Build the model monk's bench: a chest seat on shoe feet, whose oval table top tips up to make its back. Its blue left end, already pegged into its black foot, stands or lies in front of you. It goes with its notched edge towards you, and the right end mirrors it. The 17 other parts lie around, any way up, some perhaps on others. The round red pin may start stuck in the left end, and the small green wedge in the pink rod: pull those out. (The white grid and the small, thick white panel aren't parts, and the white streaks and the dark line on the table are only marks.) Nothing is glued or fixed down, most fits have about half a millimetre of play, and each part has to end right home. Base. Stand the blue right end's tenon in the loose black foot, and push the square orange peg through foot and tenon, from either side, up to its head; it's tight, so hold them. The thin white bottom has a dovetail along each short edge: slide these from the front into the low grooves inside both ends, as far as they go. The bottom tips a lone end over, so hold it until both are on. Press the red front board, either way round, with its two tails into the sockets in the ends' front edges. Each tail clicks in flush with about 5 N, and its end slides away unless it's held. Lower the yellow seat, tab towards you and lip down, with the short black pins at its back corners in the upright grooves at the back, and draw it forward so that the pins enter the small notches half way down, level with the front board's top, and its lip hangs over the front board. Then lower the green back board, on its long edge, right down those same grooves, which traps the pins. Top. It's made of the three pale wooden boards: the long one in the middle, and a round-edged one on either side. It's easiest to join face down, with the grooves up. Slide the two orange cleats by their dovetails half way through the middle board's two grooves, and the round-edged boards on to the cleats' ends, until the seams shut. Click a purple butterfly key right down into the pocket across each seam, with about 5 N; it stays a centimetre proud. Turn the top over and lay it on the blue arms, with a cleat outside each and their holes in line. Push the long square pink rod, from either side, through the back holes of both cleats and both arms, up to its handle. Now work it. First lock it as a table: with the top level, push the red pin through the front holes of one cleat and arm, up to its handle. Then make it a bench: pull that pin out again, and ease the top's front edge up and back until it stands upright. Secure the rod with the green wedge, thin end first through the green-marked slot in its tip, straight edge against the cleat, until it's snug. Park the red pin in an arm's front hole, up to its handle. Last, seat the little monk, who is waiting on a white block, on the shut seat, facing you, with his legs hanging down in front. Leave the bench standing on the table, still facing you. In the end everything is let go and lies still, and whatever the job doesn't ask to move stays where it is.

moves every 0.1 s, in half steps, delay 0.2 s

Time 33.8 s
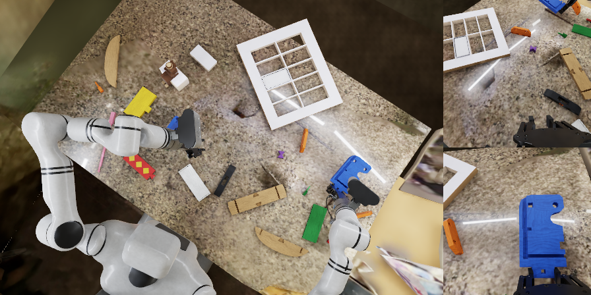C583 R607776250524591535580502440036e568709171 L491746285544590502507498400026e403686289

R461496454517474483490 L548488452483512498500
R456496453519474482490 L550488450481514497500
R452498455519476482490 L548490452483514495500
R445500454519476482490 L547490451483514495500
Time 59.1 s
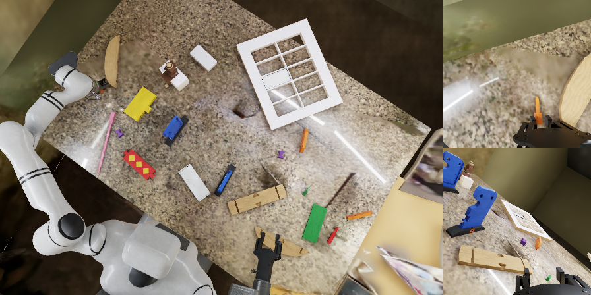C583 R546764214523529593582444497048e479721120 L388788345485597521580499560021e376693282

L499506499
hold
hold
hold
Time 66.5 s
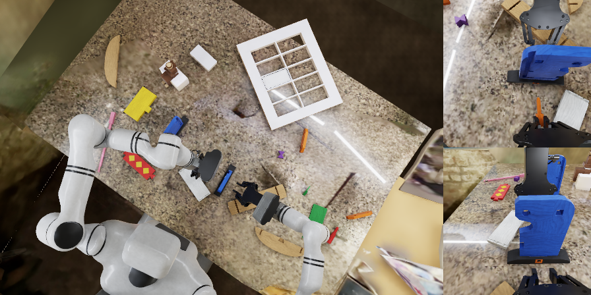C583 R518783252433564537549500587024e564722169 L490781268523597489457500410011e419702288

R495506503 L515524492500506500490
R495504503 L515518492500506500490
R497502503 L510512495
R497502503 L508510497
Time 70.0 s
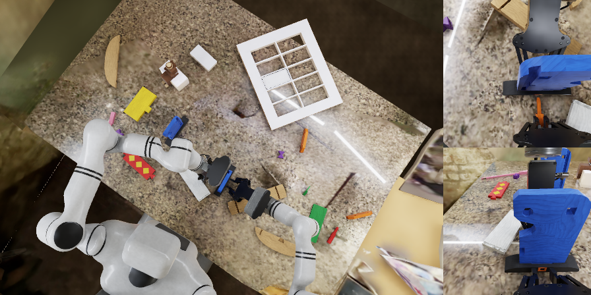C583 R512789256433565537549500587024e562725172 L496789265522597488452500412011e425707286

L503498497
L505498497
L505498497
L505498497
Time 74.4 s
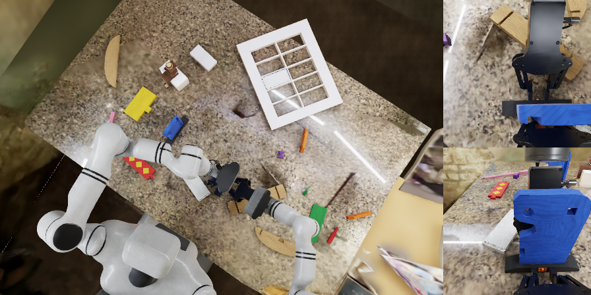C583 R512788255433564537549500587024e562724172 L504788261524596488452500413020e432707283

R535434488485500484500 L475442531500474508500
R524422500486498480500 L475452537499472507500
R516426503486500480500 L475460537499472507500
R510440504492498482500 L476470530499476507500
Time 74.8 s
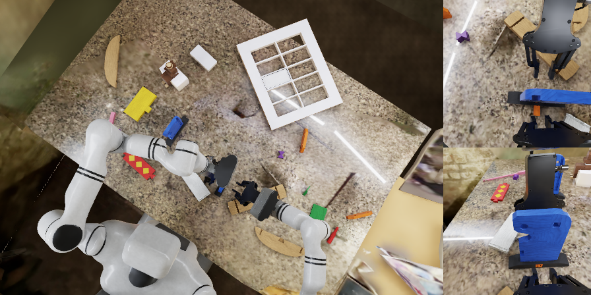C583 R518777252437570533550505586024e566715172 L500777264522597489463498407020e430700285

R505440507491498484500 L479472530500478506500
R497434506488500484500 L475472534499474507500
R493436510493498483500 L478474534500478506500
R486442509492500482500 L476472535500476506500
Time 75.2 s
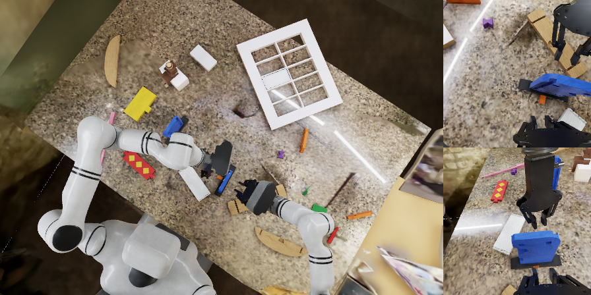C583 R518764253445580526552508585024e569701178 L496771270520598492481496402020e427696286

R477440511488502481500e486446560 L472470537499472507500
R477446514491498484500e483456558 L474474535499476507500
R466456518492500482500 L474476535500476506500
R450462517489504479500 L470472537499472507500
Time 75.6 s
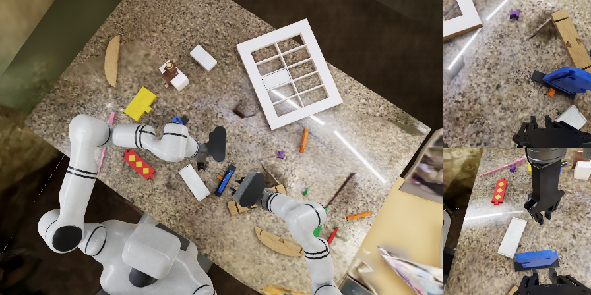C583 R515752254455587519554510584024e567690188 L491765277518598494499494400020e425692287

R453468517493498483500 L474476533500478506500
R448486510492500482500 L474474535500476506500
R441498503487506475500 L467470540499468507500
R452496503493500483500 L475478531500478506500
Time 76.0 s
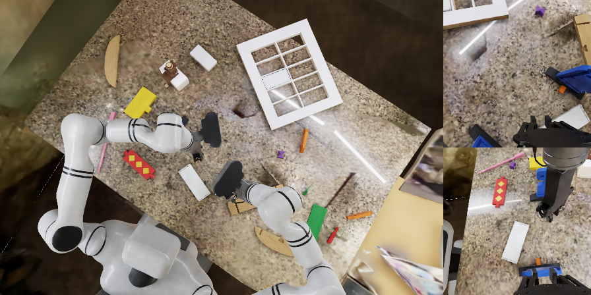C583 R506746257466593513558510581024e561681202 L486761284515599497517494402020e422688288

R458514502493502483500 L473476530500478506500
R456536498486510477500 L465470536499468507500
R445546496484508475500 L460468545502462507500e489486501
R452554497486508477500 L460470539500464506500e490488499
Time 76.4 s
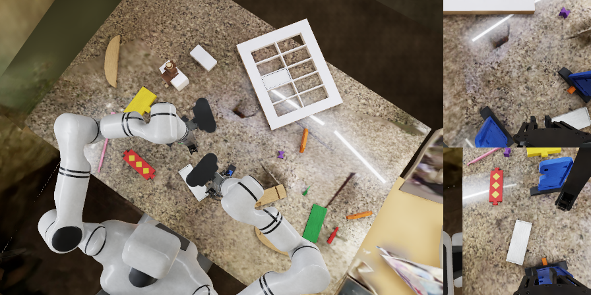C583 R497749256481598506564508576024e550676214 L481756291511599498537494407020e420685288

R472536499492504485500e447518541 L472484523499480504500
R473538503491506486500e444524539 L472486523499478507500
R471554509486512482500 L467482524499470507500
R473542506489506488500 L473484519500478506500
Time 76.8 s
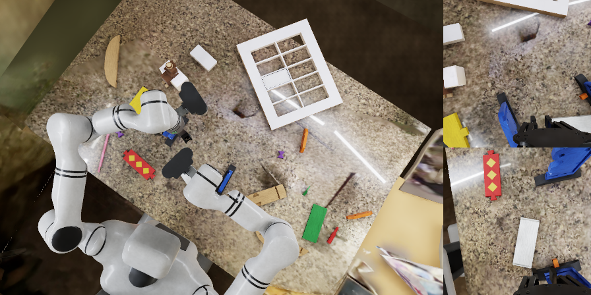C583 R489758256494600497570506571024e535678226 L475751297508600501556496417020e418682288

R473540506491506489500 L471490514500480506500
R476546508489510485500 L470494513499476504500
R473546506489510485500 L468496515499476504500
R485524502494504492500 L479500508499488504500
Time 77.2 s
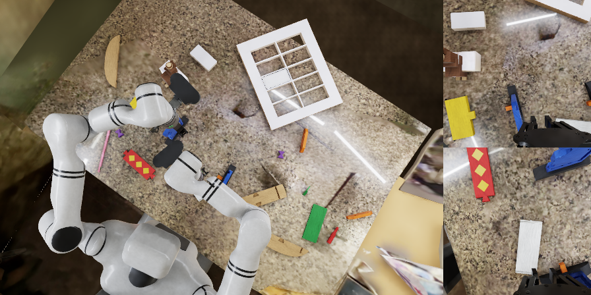C583 R484767257504599489575504566024e523682232 L470748301505600501570498428020e417680288

R490520502495502493500 L482502502499490504500
R492524503497504492500 L482502500499488504500
R487524502497504492500 L479502500499490504500
R490518502497504495500 L482502500499492504500
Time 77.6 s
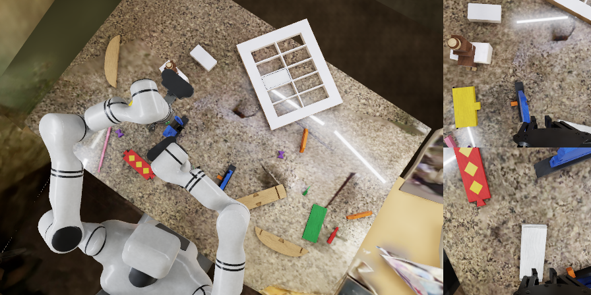C583 R481773258510598484578503562024e511686235 L466748303503600501577498437020e415680288

R493516502498504496500 L482502500499492504500
R496514502498504496500 L484502499500492503500
R496512502498502496500 L486500498500494503500
R496512502498502496500 L487500499499494501500
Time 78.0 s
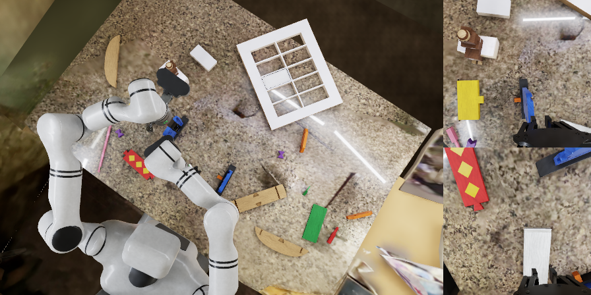C583 R479777258512597481580501559024e505689235 L464748303501600501581500442020e414680288

R495512503498502496500 L487502499497494503500
R497508503 L490502499e496488499
L493500499e497488497
L499496501
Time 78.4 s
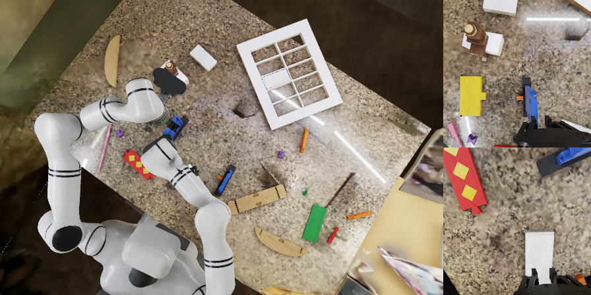C583 R477779258514597479581500558024e501691235 L462749303500600501583500445020e413679288

R503500503
R503500503
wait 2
R501504501499500499538
R503510500499500499538
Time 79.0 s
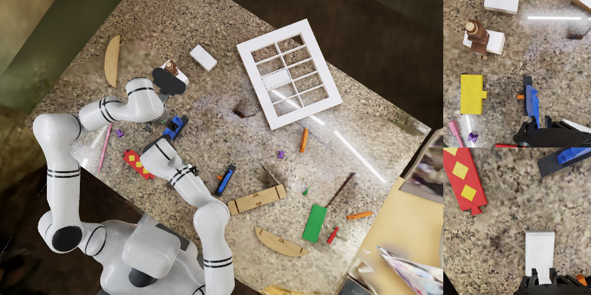C583 R478779258515597480581500558024e500692235 L461749303500600500584500445020e413678288

R503512497500500500525
R503514497501500501507
R503512500
R503512500
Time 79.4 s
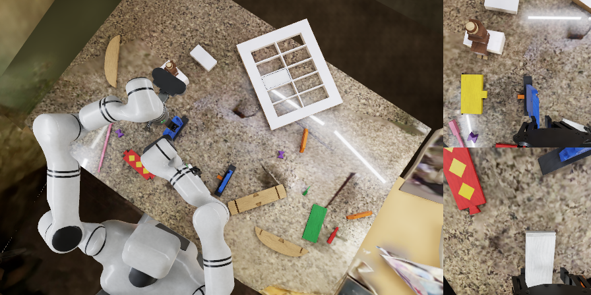C583 R478781257515597479581500558061e500693235 L461749303500600500584500445020e413678288

R501512499
R503514497
R501512499
R501514499
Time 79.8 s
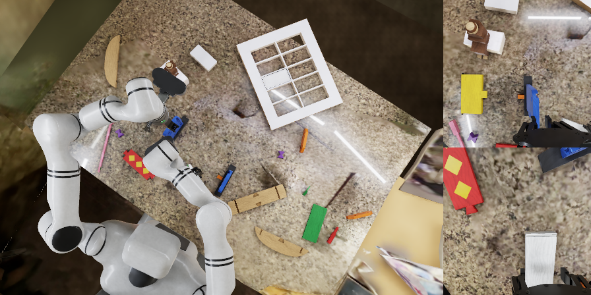C583 R479784257515597480581500558061e501694236 L461749303500600500584500445020e413678288

R500514497
R501512496
R501512499
R501514499
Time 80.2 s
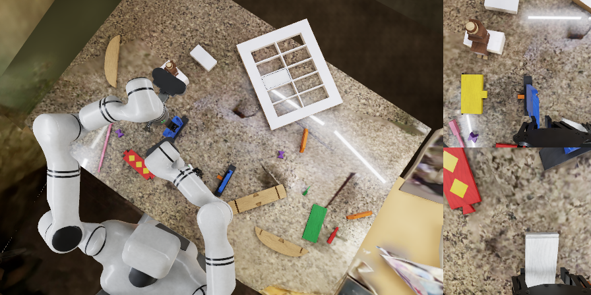C583 R479786257515597479581500558061e502695236 L461749303500600500584500445020e413678288

R501512499
R501512496
R501514496
R500512497
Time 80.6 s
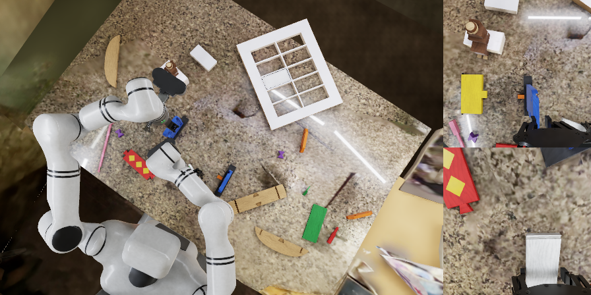C583 R479788256515597480581500558061e502696236 L461749303500600500584500445020e413678288

R500506500e494496500
hold
R499498504
hold
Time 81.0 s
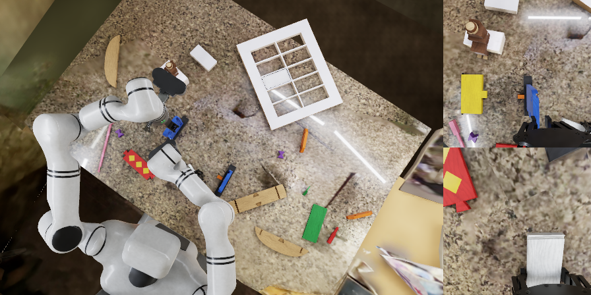C583 R480790255515597479581500558061e503697236 L461749303500600500584500445020e413678288

hold
R499500501500500500460
R499500501500500500460
R497500500500500500460
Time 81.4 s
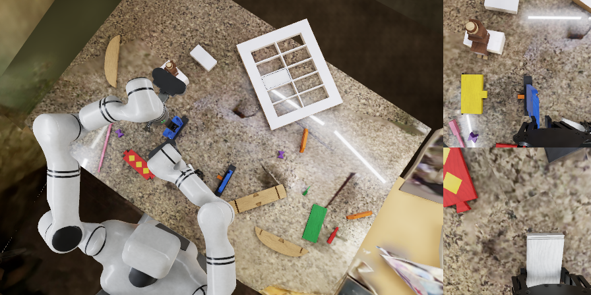C583 R480790256515597479581500558057e503696236 L461749303500600500584500445020e413678288

R499500499500500500460
R500500500500500500460
hold
hold
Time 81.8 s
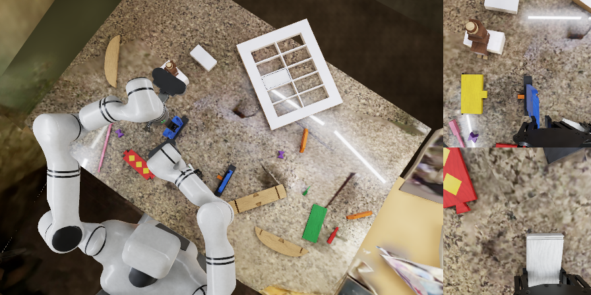C583 R480790256515597479581500558053e502696236 L461749303500600500584500445020e413678288

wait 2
L500506500500500500505
L500512500500500500505
L501514501
L500516503
L499516501
L499514501
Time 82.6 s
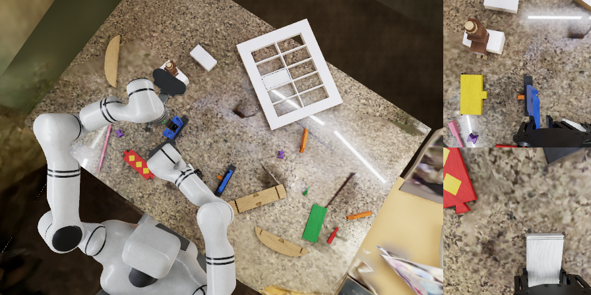C583 R480790256515597479581500558053e502696236 L461750303500600501583500445024e413679288

L500516500
L500518500
L500516500
L500516500
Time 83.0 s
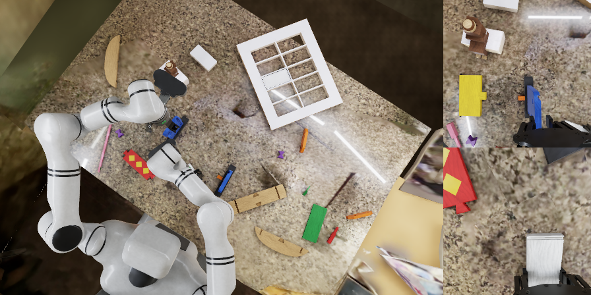C583 R480790256515597479581500558053e502696236 L461753303500600501583500445024e412680288

L500516500
L500514500
L500514500
L500518500
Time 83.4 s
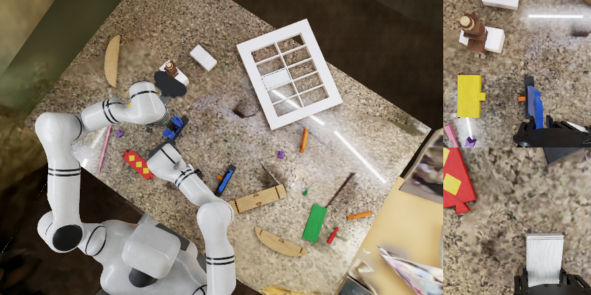C583 R480790256515597479581500558053e502696236 L461755303500600501583500445024e412682289

L500516500
L500516500
L500516500
L500514500
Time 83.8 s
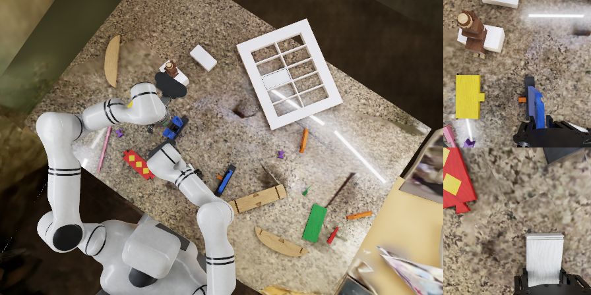C583 R480790256515597479581500558053e502696236 L461758303500600501583500445024e411683289

L500508500
L500506500
L500504500
hold
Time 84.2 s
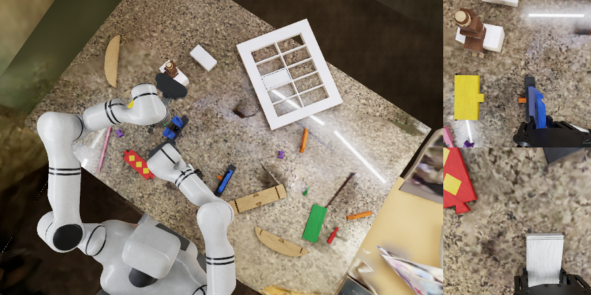C583 R480790256515597479581500558053e502696236 L461759303500600500583500445024e411684289

hold
L501502499501498499475
L500502500501498499475
L501500501500500500487
L500500503500500500489
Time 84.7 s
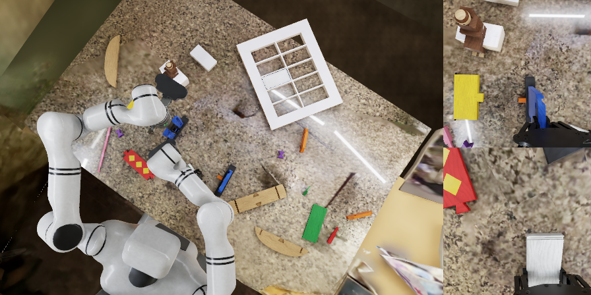C583 R480790256515597479581500558053e502696236 L461760303500600501584500445012e411684289

L501500501500500500489
L501500501500500500489
hold
hold
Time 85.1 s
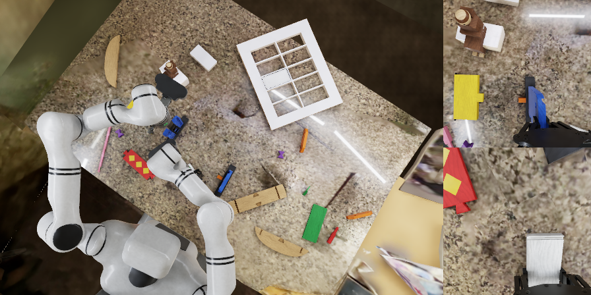C583 R480790256515597479581500558053e502696236 L461760303500600501584500446012e411684289

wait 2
R500476500 L500476500
R500450500 L500450500
R508440473502494507490 L514434478501498499490
R515442444502488513490 L526432453501496499490
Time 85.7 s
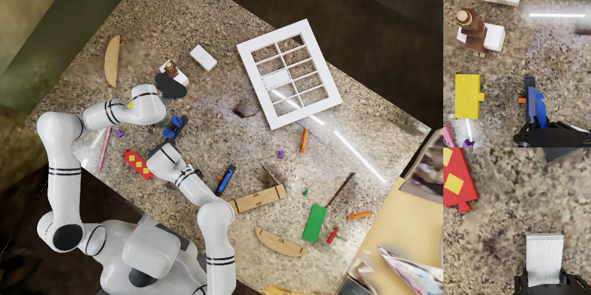C583 R479787256515597479581500558053e504694235 L461757303499600500584501445012e412683289

R529458435501486514490 L532454437500498497490
R534476441504488514490 L531474439
R535484440503488511490 L528484436500500500490
R544488445505488510490 L529492432
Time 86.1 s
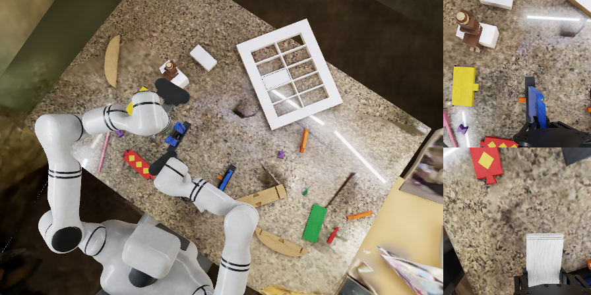C583 R482778244509598481576506565053e520687233 L466747294500600501586500449012e415677287

R550494450506486511490e588502461 L527500430500500500490
R554496454508486509490e587506454 L527504433
R561498468510484507490 L528514436
R564498485512484505490 L522522442500500500490
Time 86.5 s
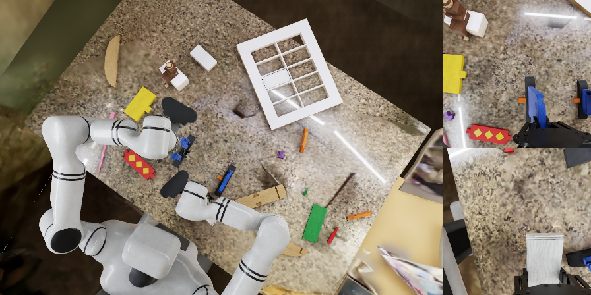C583 R491776233503599485568509573053e537685227 L471746281500600501587500451012e420676286

R556498494510488504490 L517524451
R545500495507490504490 L512520462
R535500497507490501490 L507520480
R530500500508492500490 L503518494
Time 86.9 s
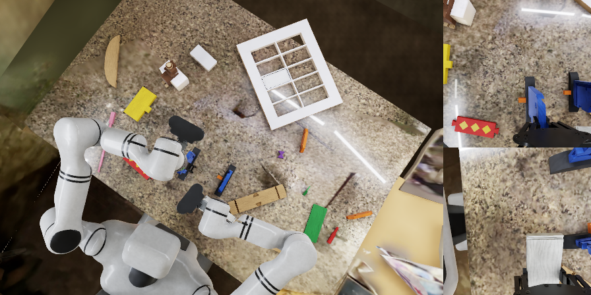C583 R502776229500600492559507581053e550685217 L475750270500600501588500452012e425677285

R523500502507492501490 L500518500
R520500502504494501490 L499514499
R516500501504496501490 L499512499
R514500499506496500490 L500512500
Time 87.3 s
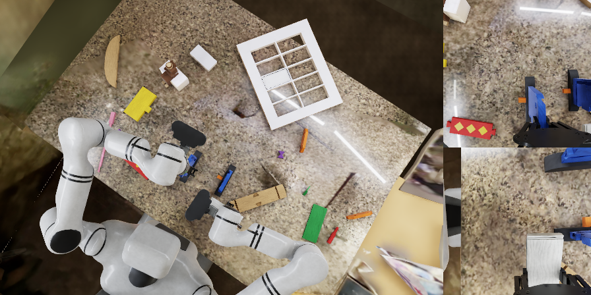C583 R508776229500600496553503585053e555684211 L475754269500600501587500451012e427679285

R516500501506494500490 L500512500
R514500502504494501490 L499512499
R511500502504496501490 L499508499
R506498500 L500504500
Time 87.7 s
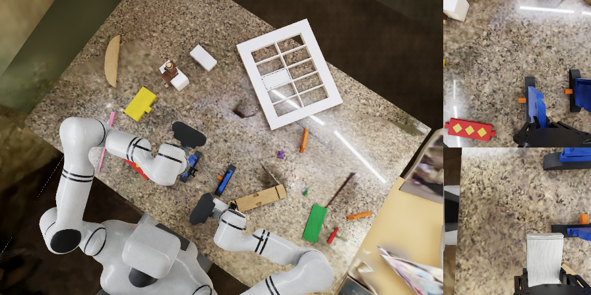C583 R510776229500600499549501587053e558684208 L475756269500600501587500451012e426680285

hold
Re501508501
Re500510503
hold
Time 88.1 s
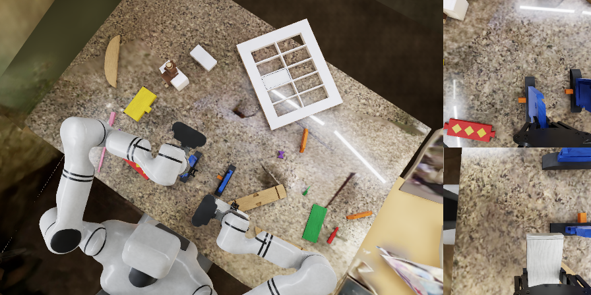C583 R511776229500600501548500588053e559684206 L475757269500600501587500451012e426681285

hold
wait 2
L499504499
L499508499
L499510499
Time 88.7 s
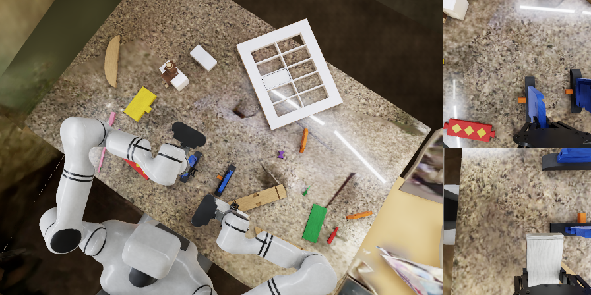C583 R511776229500600501548500588053e559685206 L475757269500600501587500451012e426681285

L499510499
L499510499
L499508499
L499506499
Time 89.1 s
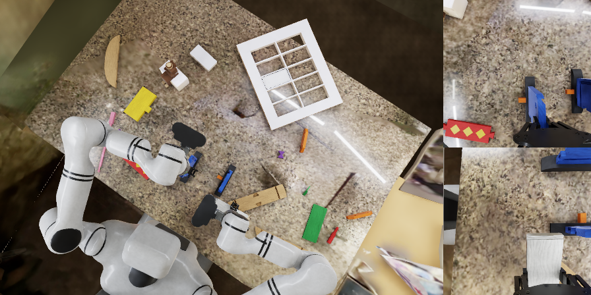C583 R511776229500600501548500588053e559685206 L475759269500600501587500451012e426682286

L499504499
hold
hold
hold
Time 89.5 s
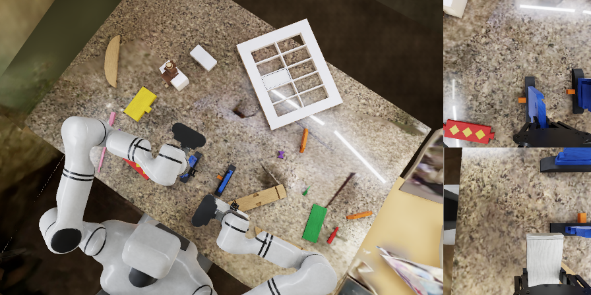C583 R511776229500600501548500588053e559685206 L475760268500600501587500451012e426682286

hold
L500500500500500500514
L500500500500500500510
L500500500500500500507
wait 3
